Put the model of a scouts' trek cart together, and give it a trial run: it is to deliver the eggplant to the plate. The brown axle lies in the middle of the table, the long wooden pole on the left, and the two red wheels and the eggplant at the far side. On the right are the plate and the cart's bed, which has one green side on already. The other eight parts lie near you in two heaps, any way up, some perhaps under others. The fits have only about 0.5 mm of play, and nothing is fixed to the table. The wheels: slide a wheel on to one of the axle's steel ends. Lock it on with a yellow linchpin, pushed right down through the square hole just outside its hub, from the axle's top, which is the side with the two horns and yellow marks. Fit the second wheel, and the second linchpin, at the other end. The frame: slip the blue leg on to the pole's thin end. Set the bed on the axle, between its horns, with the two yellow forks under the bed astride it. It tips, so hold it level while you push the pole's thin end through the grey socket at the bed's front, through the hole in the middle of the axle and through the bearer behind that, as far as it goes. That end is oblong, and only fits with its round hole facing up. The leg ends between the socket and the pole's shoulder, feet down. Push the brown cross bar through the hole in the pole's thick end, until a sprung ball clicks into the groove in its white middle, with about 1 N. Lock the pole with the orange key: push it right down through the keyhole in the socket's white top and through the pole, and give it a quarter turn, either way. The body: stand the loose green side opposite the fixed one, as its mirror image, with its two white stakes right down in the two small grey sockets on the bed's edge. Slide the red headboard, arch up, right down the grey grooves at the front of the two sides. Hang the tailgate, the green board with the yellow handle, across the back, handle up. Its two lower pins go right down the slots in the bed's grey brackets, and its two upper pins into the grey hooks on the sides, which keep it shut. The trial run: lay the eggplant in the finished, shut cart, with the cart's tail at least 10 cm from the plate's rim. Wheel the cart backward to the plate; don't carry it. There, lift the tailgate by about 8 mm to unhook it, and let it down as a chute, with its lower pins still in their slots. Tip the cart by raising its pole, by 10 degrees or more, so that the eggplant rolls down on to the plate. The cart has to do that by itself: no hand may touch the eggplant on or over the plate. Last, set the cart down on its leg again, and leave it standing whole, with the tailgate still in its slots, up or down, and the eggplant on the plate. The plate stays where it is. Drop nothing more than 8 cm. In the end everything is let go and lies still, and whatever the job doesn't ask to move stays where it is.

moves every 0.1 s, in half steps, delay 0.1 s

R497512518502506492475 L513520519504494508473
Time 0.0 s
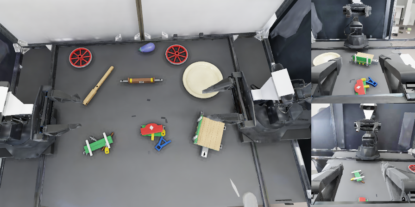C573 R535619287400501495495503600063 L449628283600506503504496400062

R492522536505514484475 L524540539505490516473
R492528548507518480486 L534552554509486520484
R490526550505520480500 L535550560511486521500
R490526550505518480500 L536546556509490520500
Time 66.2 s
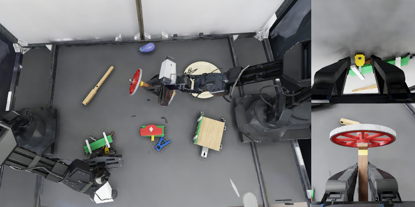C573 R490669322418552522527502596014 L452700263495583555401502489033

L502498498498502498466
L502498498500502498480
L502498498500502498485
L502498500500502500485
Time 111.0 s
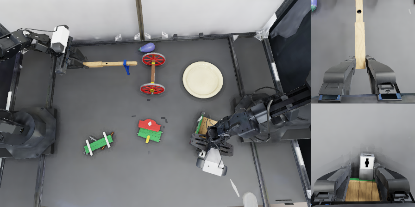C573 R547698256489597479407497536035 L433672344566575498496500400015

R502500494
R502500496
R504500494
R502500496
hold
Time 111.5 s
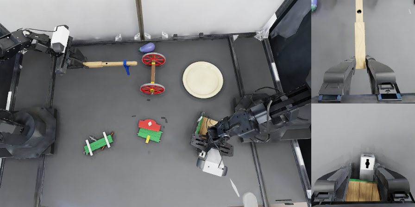C573 R547698255489597479406497535035 L433672344566575498496500400015

hold
hold
R502500500500500500464
R500500500500500500464
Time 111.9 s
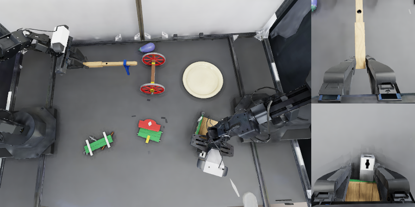C573 R547698255489597479406497535028 L433672344566575498496500400015

R500500500500500500478
R498500500500502500479
R500500500500502500479
hold
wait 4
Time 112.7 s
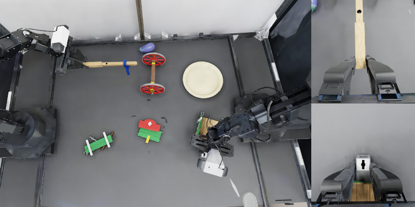C573 R547698255489597479406497535022 L433672344566575498496500400015

hold
R496470500498500502490 L498504492498500500490
R490440500498502506490 L495510486496500502490
R488436499498502506490 L495512484
R495438520500510506490 L474526489496500510490
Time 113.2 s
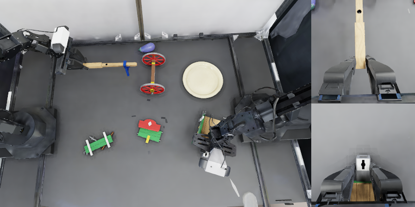C573 R548692255488597478407496536022 L433673342565576497496499400015

R506440540500518502490 L454540492497500518490
R516440557500524500490 L438552495497498522490
R512464547500518500490 L452540500495496516490
R498464548500520502490 L453534514499496516490
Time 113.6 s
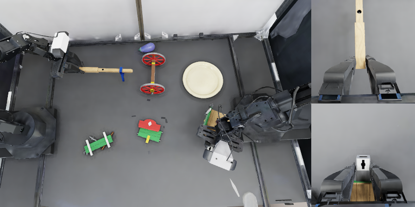C573 R549683262484597479411495546022 L426678341558582496495498400015

R490458556500524502490 L451532524503498518490
R483450567500532502490 L443534532505498522490
R473450571500534502490 L461522526503496514490
R463450572500532504490 L481510517502496506490
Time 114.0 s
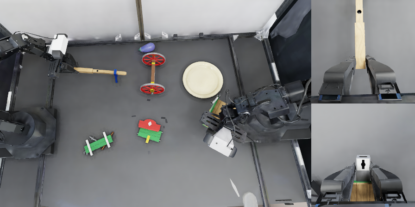C573 R549677270482597482418496557022 L419682344550587497495500400015

R461458570500530504490 L492504510
R455464572500532502490 L496502508
R449470572500532500490 L496502510
R445472574500532500490 L496502508
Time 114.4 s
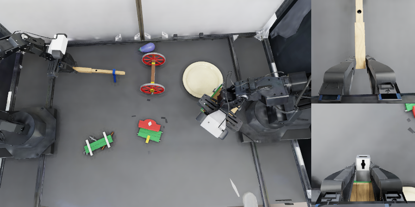C573 R543671282479597485430495571022 L418683345549587498496500400015

R443476574500530500490 L496502506
R439474573500530502490 L498502504
R437474575500530502490
R454480554500522504490
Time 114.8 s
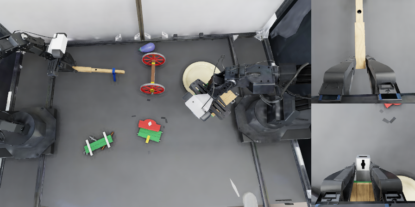C573 R535669294478597489443496582022 L417683346548588498497500400015

R452480554500522504490
R443478560500524504490
R435476573500528504490
R451480556502520504490
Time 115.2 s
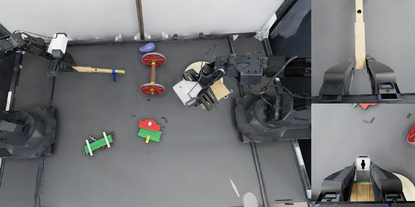C573 R527667303476597491455497589022 L417683346548588498497500400015

R450482554502520504490
R441482557500522504490
R431482569500526504490
R449484556502518504490
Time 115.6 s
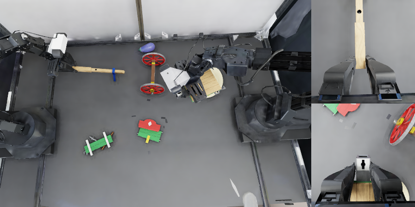C573 R518666311475597494466497594022 L417683346548588498497500400015

R450486552502518504490
R438486555502520504490
R427486567502524504490
R448484552502516506490
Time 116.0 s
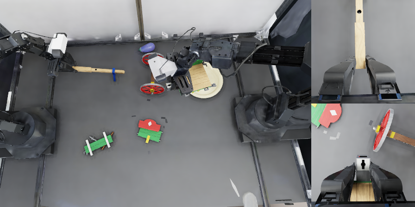C573 R508666320475597497479498598022 L417683346548588498497500400015

R448488550502516504490
R438488555502518506490
R425490563502520506490
R446486550504516506490
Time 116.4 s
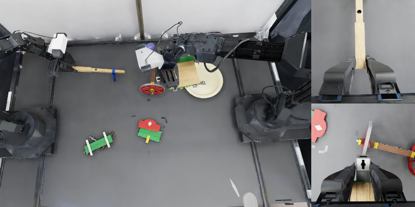C573 R500667326475597499486498599022 L417683346548588498497500400015

R446488548502514504490
R436488553502516506490
R423490559502520506490
R446486548504514506490
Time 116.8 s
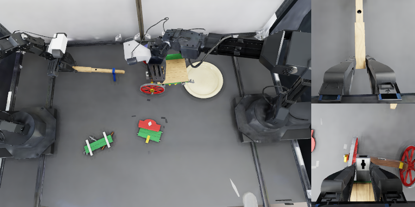C573 R489669333475597501497498600022 L417683346548588498497500400015

R446490548504512506490
R438494551504514506490
R432496555504516506490
R448490546504512506490
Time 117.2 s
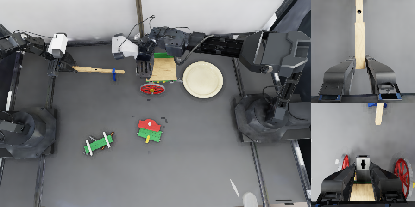C573 R479673338475597503504498600022 L417683346548588498497500400015

R462494536504508506490
R471502531504508506490
R477502529504506506490
R483496525504504506490
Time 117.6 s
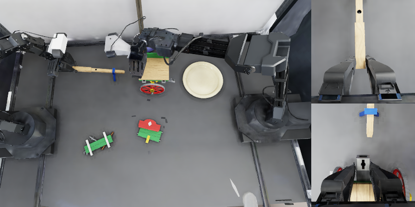C573 R475677341476597504508498600022 L417683346548588498497500400015

R489494518502502506490
R493492520502502506490
R493492518504502506490
R497496516502502506490
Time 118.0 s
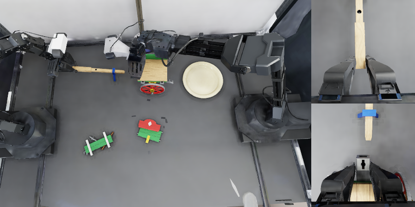C573 R474680341476597504508498600022 L417683346548588498497500400015

R501498516
R501498514
R501494516
R499490516
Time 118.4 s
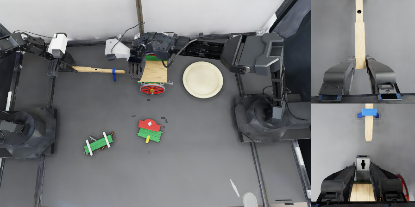C573 R474682341475597504508498600022 L417683346548588498497500400015

R499484518
R499484516
R499484518
R499482518
R499484516
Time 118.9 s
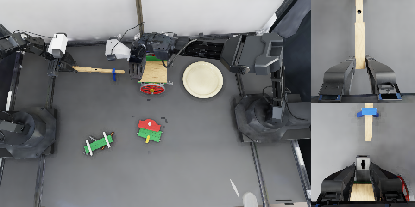C573 R474682342475597504508498600022 L417683346548588498497500400015

R498482510
R498486506
R496486502
R496486502
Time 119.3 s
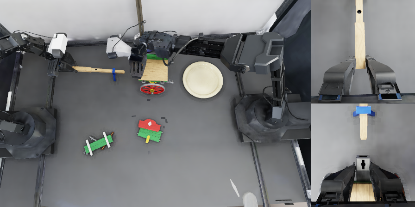C573 R475682343475597504509498600022 L417683346548588498497500400015

R496488500
R496492498
R496494500
R498496500
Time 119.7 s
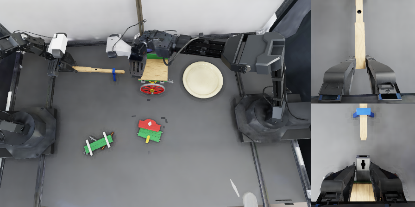C573 R475681343474597505509498600022 L417683346548588498497500400015

hold
hold
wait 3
R490490504502500502490
R482478507504500504490
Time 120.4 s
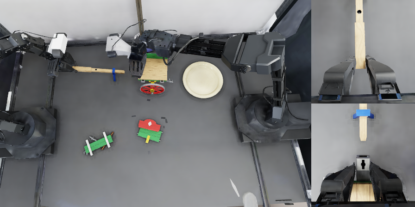C573 R474680344474596505509497600022 L417683346548588498497500400015

R486484505
R496496502
R504512496
R508518494498502496490
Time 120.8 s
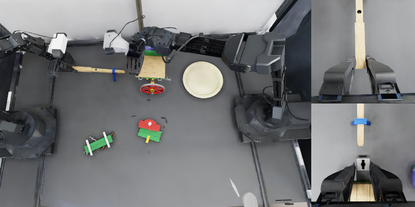C573 R472677345471595507509496600022 L417683346548588498497500400015

R512524493498502492490
R516528491496502490490
R517532489496502490490
R517536487496502490490
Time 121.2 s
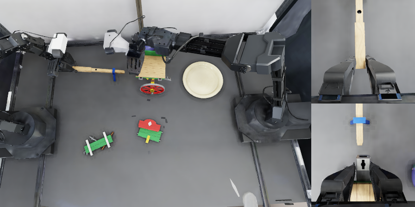C573 R473677345472596507510496599022 L417683346548588498497500400015

R515534489496500490490
R513530487498500492490
R511530488498500492490
R509528488496500494490
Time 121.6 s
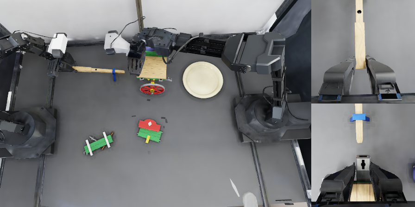C573 R474678345474596507511496599022 L417683346548588498497500400015

R507524486496498494490
R509526488498498494490
R506524490498498494490
R504518494
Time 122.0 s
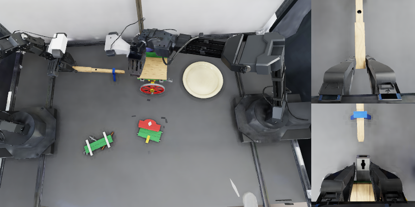C573 R474680344475597506511496599022 L417683346548588498497500400015

R504510496
R502504500
hold
hold
